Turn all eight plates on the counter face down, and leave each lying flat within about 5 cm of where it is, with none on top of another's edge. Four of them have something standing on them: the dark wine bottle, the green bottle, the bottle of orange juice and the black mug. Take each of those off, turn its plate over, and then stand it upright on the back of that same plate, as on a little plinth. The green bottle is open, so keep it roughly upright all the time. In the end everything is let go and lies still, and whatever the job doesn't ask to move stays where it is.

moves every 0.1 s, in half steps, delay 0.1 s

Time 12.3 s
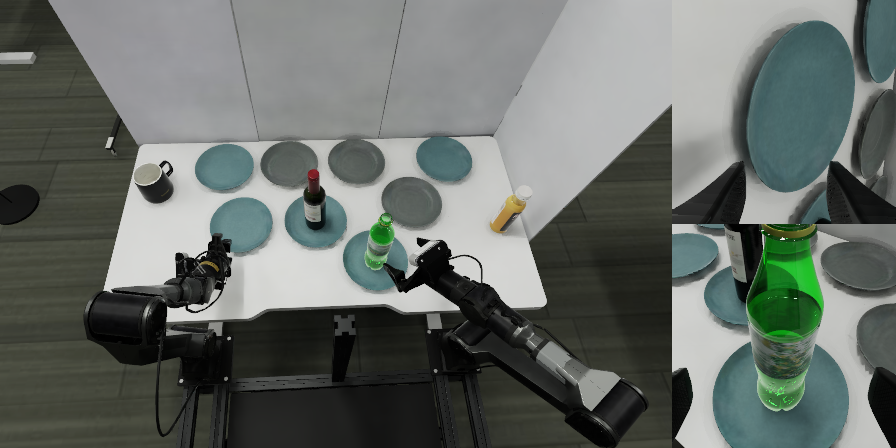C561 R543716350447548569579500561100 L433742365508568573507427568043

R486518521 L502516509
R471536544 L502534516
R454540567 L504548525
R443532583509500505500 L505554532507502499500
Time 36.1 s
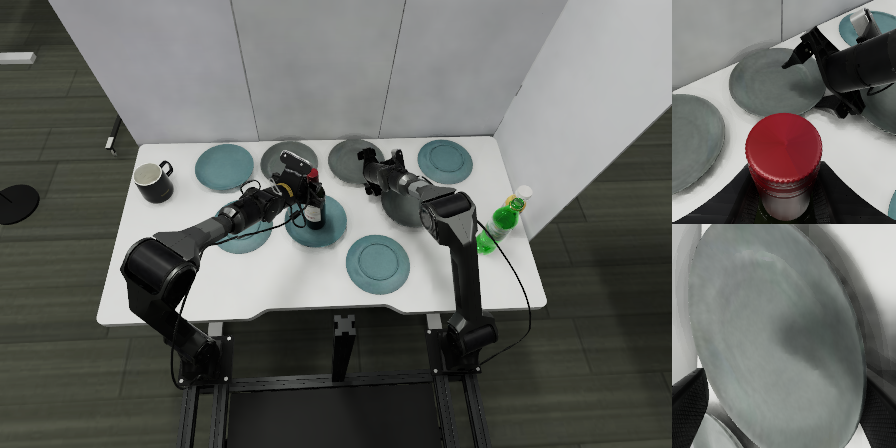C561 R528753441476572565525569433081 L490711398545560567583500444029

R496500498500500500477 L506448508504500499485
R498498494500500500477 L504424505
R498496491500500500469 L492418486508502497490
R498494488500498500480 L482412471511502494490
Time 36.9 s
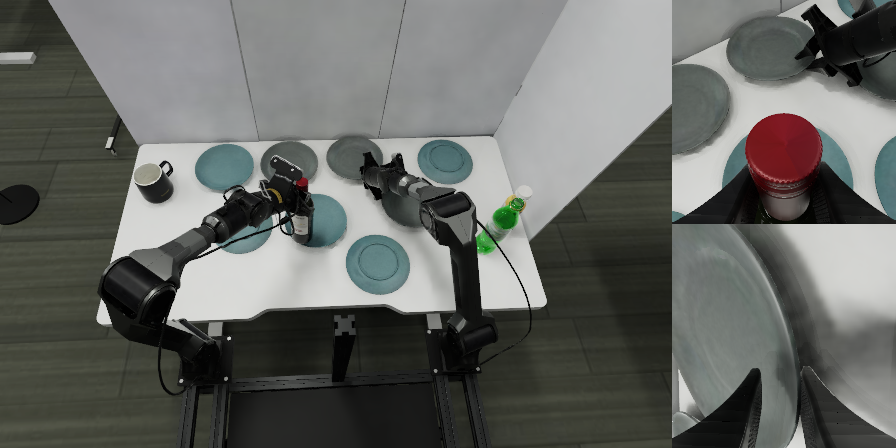C561 R529756437477575562526566430013 L483707386541567561583501444029

R501436492525500509494 L460446430518502488490
R508414481538500513500 L463456430518502488490
R509374480560486501500 L468460441518502488490
R503324495583474488500 L475466449518502488490
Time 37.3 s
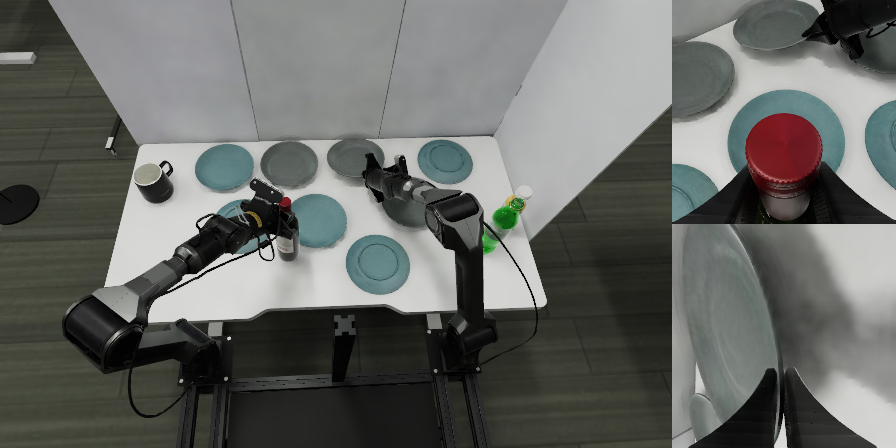C561 R529750433474569568526573437003 L473708372541567562583501444029

R496316511591456454500 L484458467518502488490
R494334518588444425498 L492452481520502487490
R494378518577442398498 L504444499522502485490
R492410516569444387498 L510440510522502485490
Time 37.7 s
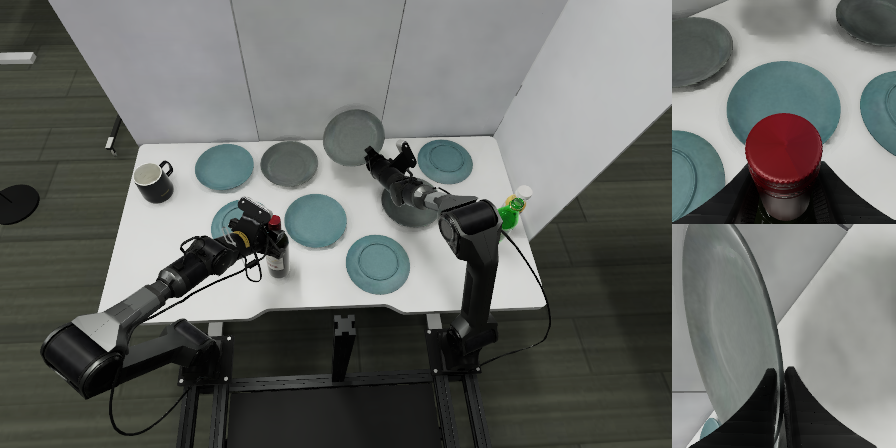C561 R529728434469545584558579480003 L468711363541568561582501443029

R491430517564444381498 L514438517520500487490
R490434523564446381498 L516438520520500487490
R488436527564448381498 L516438520520500487490
R488440530562448379498 L516438520520500487490
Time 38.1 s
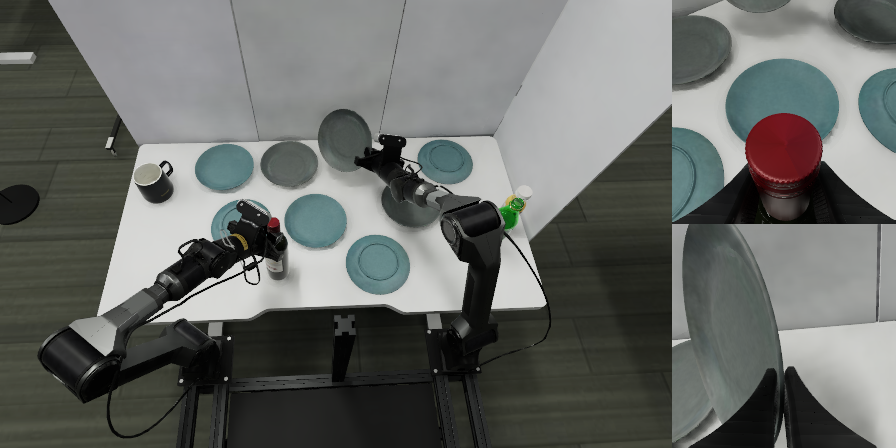C561 R528723435466541585594525525003 L468711362542568561582501443029

R488450533561450380498 L515442519520500487490
R487462536559450382498 L511454517515500490490
R487474538558452380498 L507472509509500493490
R485480540558452380498 L502490503
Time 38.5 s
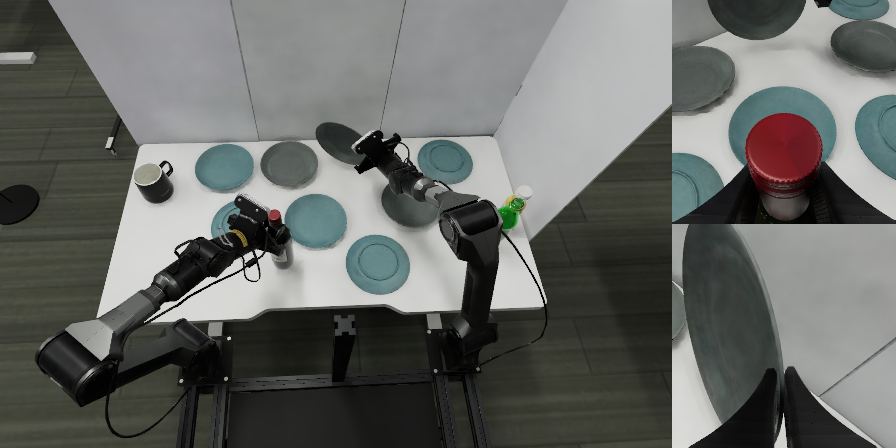C561 R525720439465538585572452551003 L469705365545560566582501443029

R484486541558454380498
R482490542556456384498
R486502537546466410498
R490510529536476436498
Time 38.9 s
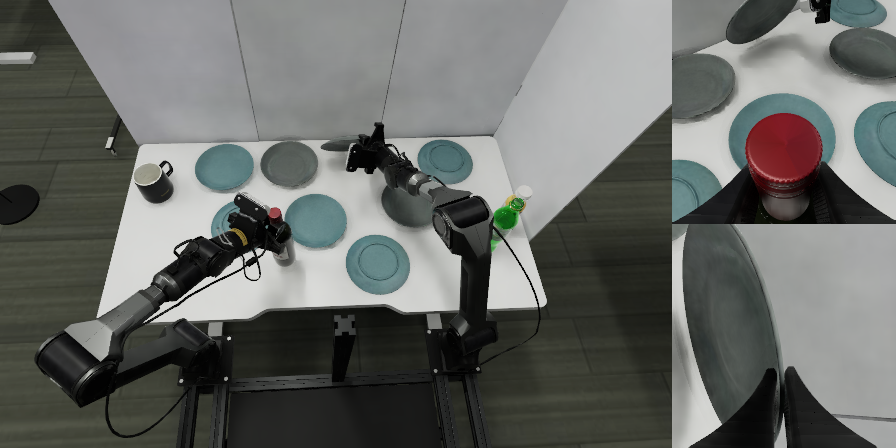C561 R524723445465539586507410543003 L470704365546559566582501443029

R494500518522488470498
R496484514515494490498
R497482510508500501498
R498482507508500504498
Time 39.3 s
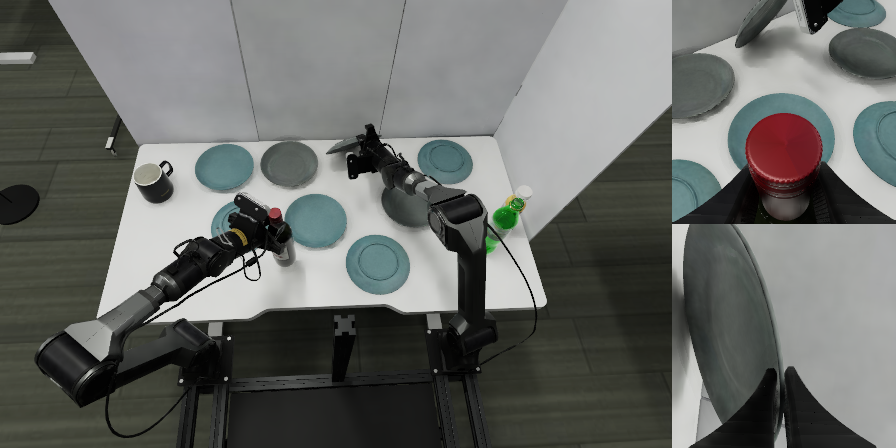C561 R523725447466538586484408535003 L470704365546559566582501443029

R498482507508500504498
R498482507507500505498
R498482507507500505498
R498482504505500503498
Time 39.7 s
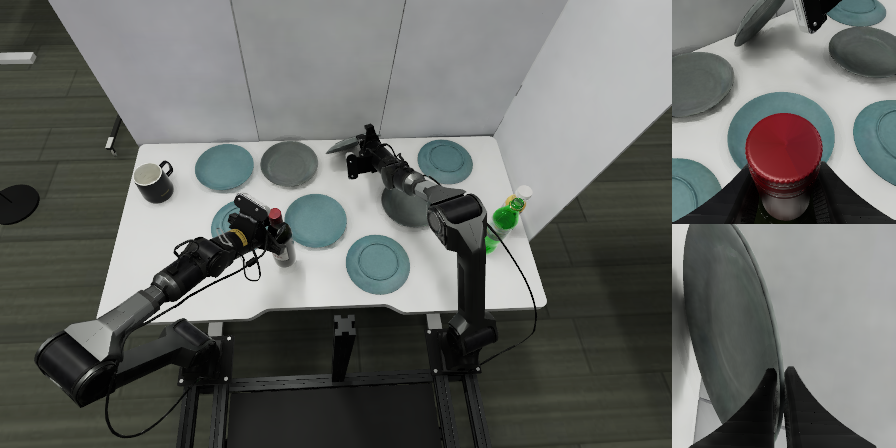C561 R523726447465537586484407534003 L470704365546560566582501443029

R498484504
R498486504
R500490503
R500494500
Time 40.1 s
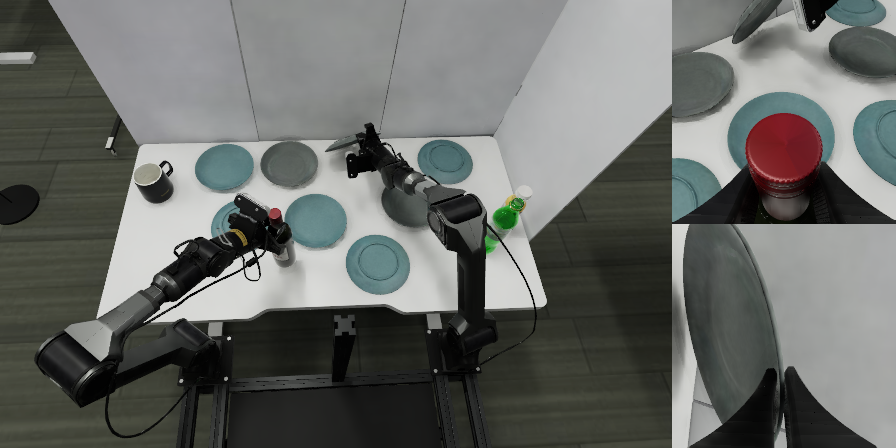C561 R522724448465535587485406532003 L470704365546560566582501443029

hold
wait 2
R502506499 L501518502
R502516496 L501534502
R502522496 L501542502
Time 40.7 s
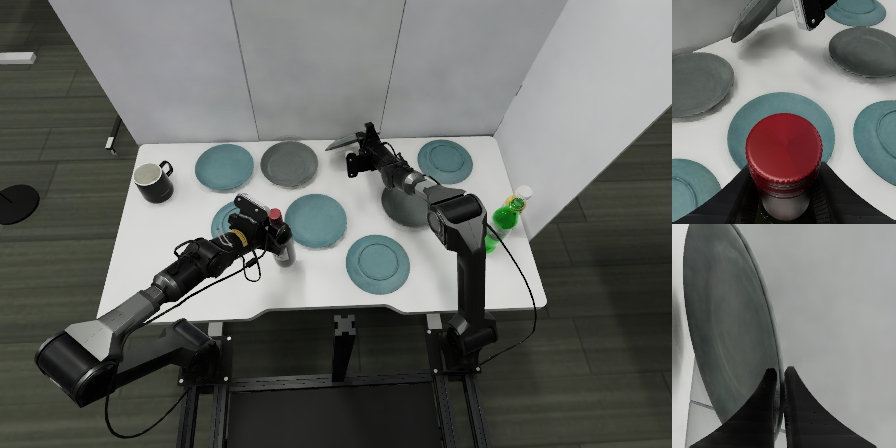C561 R522724448465534587485406531003 L470705365546559566582501443029

R502528496 L501544502
R504528492493500498514 L501536502
R503524488490500497510 L501530502
R510534474482500494524 L501520504498500501509
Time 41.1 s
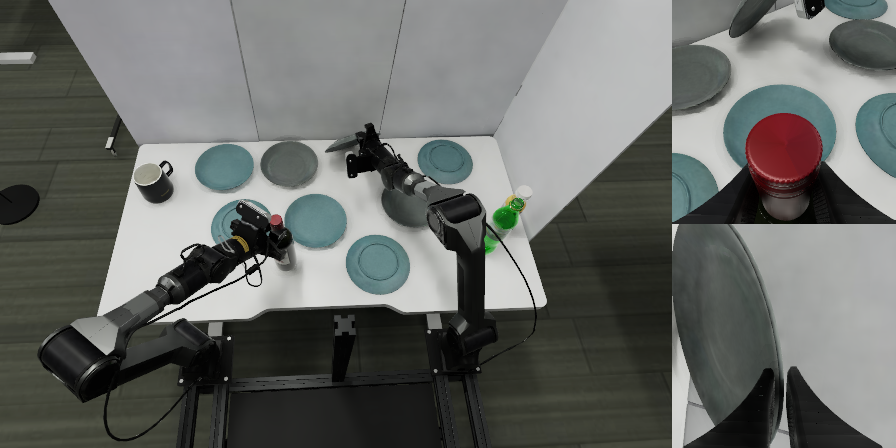C561 R522724448465533588486406530010 L470710364546559566582500442029

R515546460475500491517 L501514504
R517566451467500488528 L500508503498500501519
R520584448463500486519 L498508501498500501519
R518596452459500484527 L488516482494500505533
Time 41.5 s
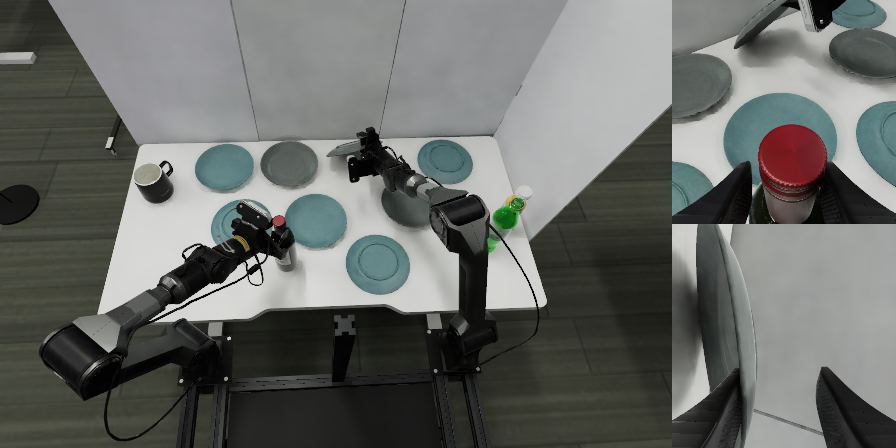C561 R524727444466541585483409537044 L471708366548554569582501443041

R516606456458498482519 L475540459484500512524
R514608466461498483525 L457536432482502512512
R510612474462498484516 L442532411480500513500
R508604484466498486519 L437542430494514543500
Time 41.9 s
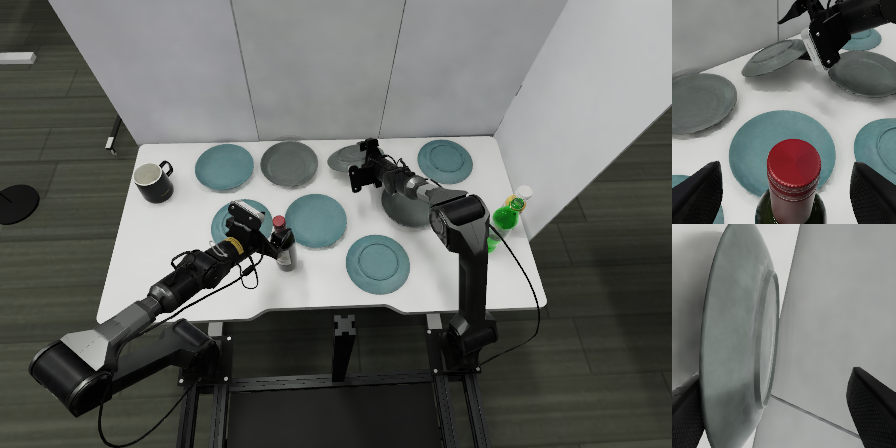C561 R526739439469557576477418552078 L468703362549549572582501443069

R507588492470500488512 L436556461506524569500
R509562485478500492506 L435566492517536596500
R513544477485500494500 L432572508519540605500
R517532464488500494500 L424574530513542610500
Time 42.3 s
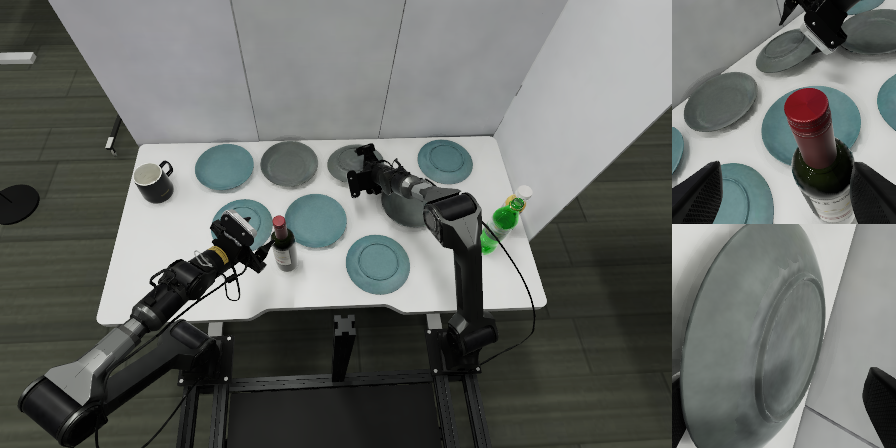C561 R526748438471566570473425560094 L459703359542553573570532436069

R523528451485500494500 L420578548505542613500
R523500451488500494500 L417588569492536606506
R521474458492500496500 L412596582482530596506
R502468432495494497500 L411598594475522578505
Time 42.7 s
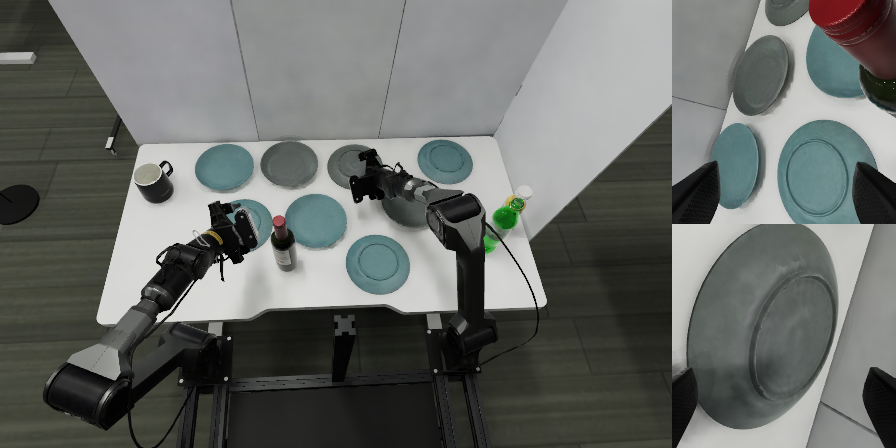C561 R528747433471568568473426562094 L448709370522563574527569433073

R487478400492490496500 L416594600474516561500
R464496365489480496494 L423596602475506540500
R442500347489474493494 L428594603478500527500
R432506337489468493491 L432594605482494516500
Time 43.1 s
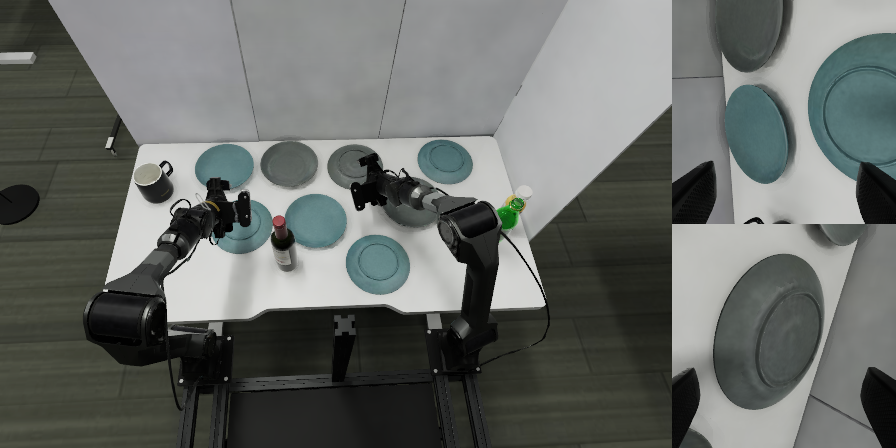C561 R525740420467567566469426560090 L435719391506572569500570428076

R432512334489466493494 L438596605485488507500
R435516337489466493495 L440594601491488502500
R439518342492466493500 L443594596494488499500
R452518372492470493500 L455584572496490501500
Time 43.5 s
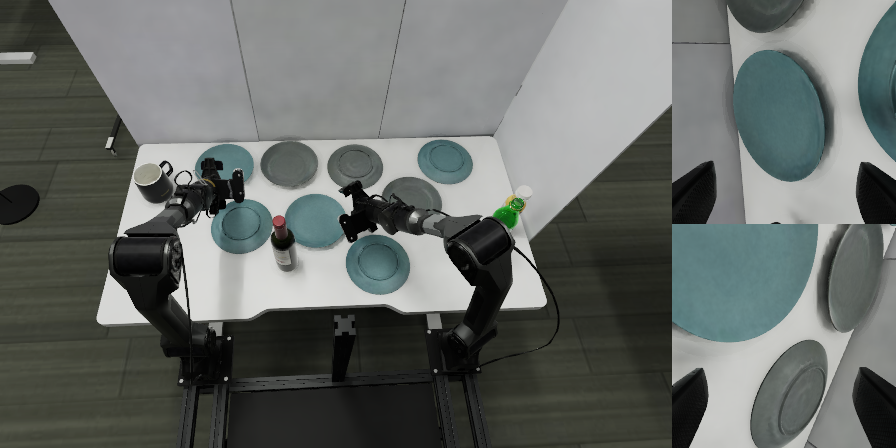C561 R512737395456569558457427554081 L425728412499570571501571430076

R467520396494476492500 L467576552494492499500
R486520437492486493500 L482562516489496499500
R501522463494494492500 L492554493486498498500
R508522478493498495500 L498548478483500498500
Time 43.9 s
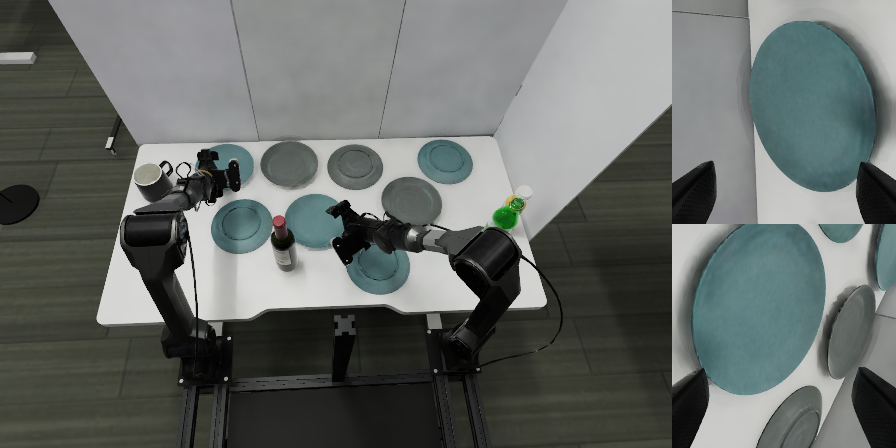C561 R506736382450569552451428548081 L420733424495566575503575434076

R511524481494498492500 L501548476482500499500
R509524483492498493500 L500550474480500498500
R509524483492498493500 L500550474480500498500
R508522484493500495500 L500544474483500498500
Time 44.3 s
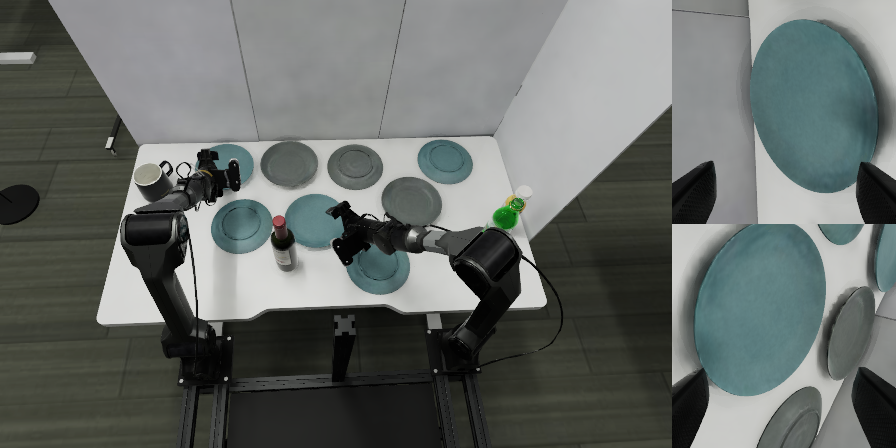C561 R506737381450569552451428548081 L420734424495566575503575434076

R507518487495498494500 L501532479486500498500
R505512493496498495500 L500520484492500499500
R503506498 L501512492
R502504499 L499506496
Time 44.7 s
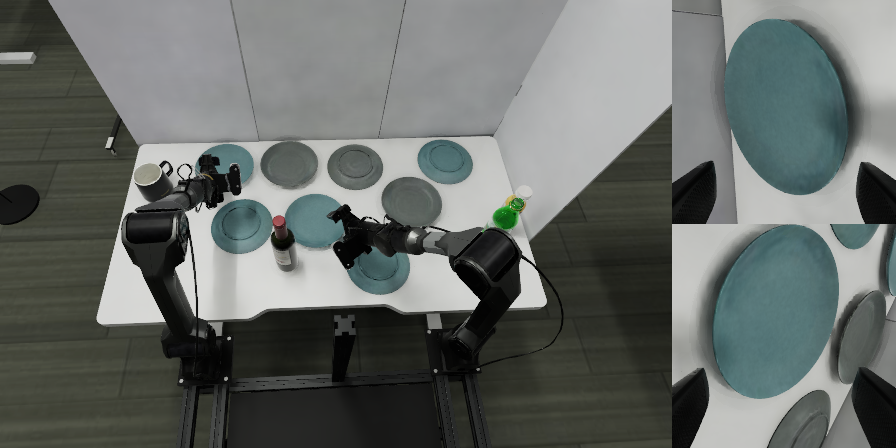C561 R507739379451571550449430549081 L420738422496571570504571429076

hold
hold
hold
hold
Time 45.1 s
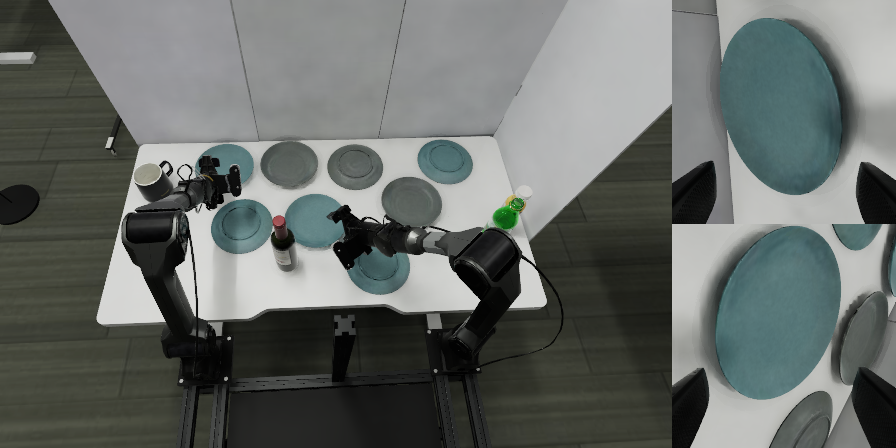C561 R507739379451572550449430550081 L420739421496571570504570429076

R498522507 L501512507
R494542515500502500500 L500526516
R489562521 L499544524
R485568527 L499550537
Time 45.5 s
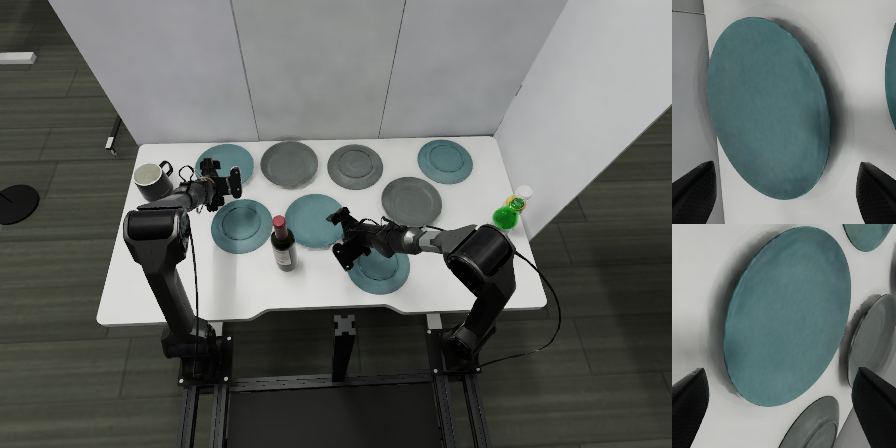C561 R506743379452573549448431550081 L420743421496573568504568427076

R481556531 L498540545507500499500
R475540535505502503500 L497530548507500499500
R471518541507502505500 L498512550508500501500
R469506542507502505500 L498500550508500501500
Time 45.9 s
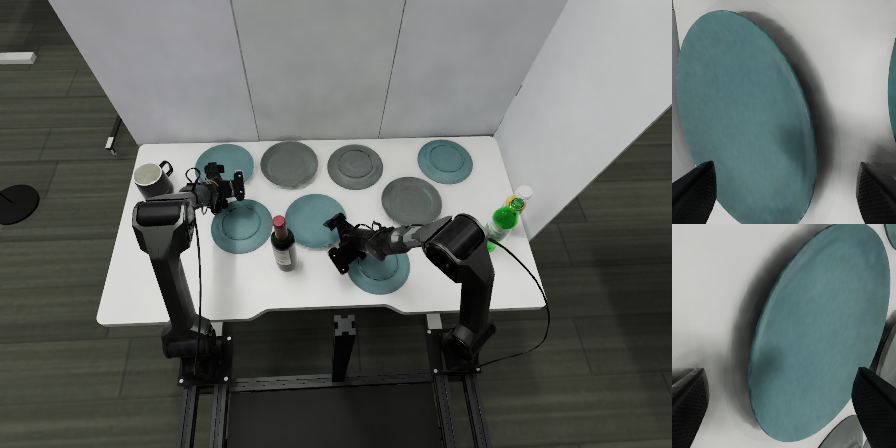C561 R504754382452573548447432551081 L419753426496574567504567426076

R475502535 L499490547508500501500
R480504529 L498486542507500499500
R489504519 L500490528
R494506512 L501494517
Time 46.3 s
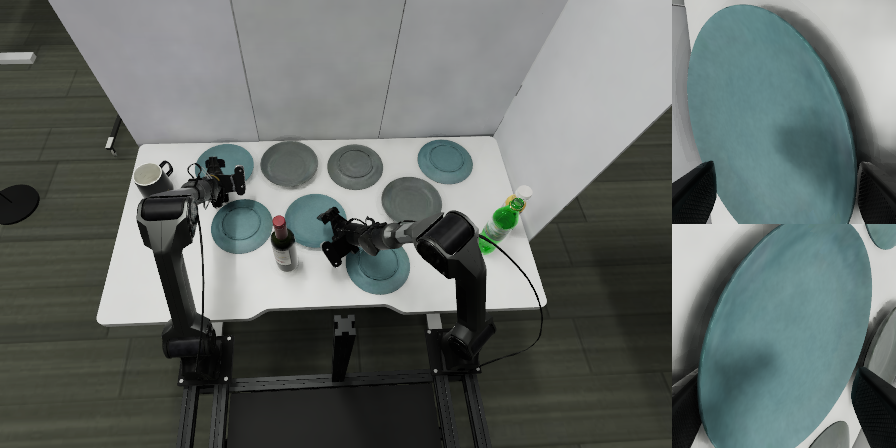C561 R499754387451571550449429549081 L419753432496572569504569428076

R501504504499500498478 L501492507503500500482
R504502502499500498478 L501488502503500500482
R507498499500502500469 L502486499503500500471
R507494499501502502479 L502486496503500500479
